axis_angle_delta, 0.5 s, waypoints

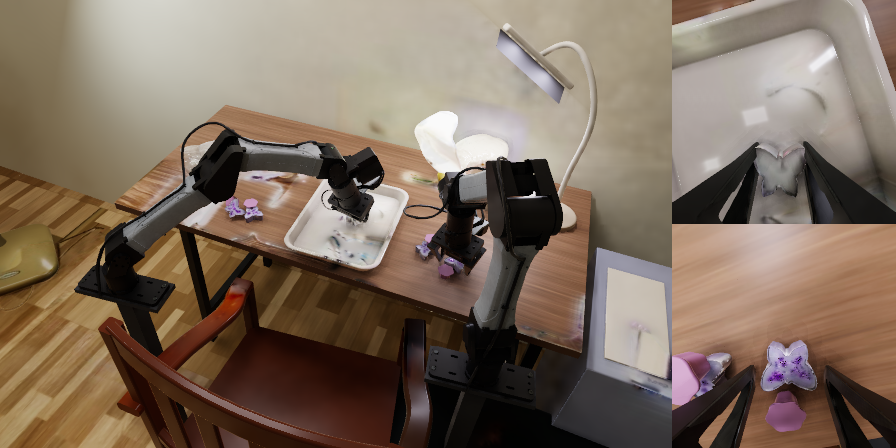R 277 -318 17, 15 -8 -99, -40 -92 1, 70. L 381 -53 20, 44 -15 -88, -35 -94 -1, 46. Camera -608 -261 872, 72 20 -66, 27 -96 2

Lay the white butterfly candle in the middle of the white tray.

right position: 0.2 0.1 0.3; rotation: 0.32 -0.85 0.42 0.5; gripper: 3.9
left position: 0.3 0.1 -0.2; rotation: 0.65 -0.31 0.70 0.8; gripper: 6.0
